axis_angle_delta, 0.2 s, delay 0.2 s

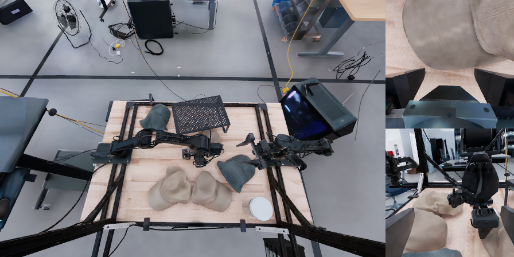R -40 -222 191, -20 98 0, 98 20 -5, 80. L -8 -6 30, 3 4 -100, 13 -99 -4, 80. Camera -256 19 927, 43 1 -90, 1 -100 0

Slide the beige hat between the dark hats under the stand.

left position: 5.3 1.8 0.1; rotation: 0.00 -0.41 -0.91 12.1
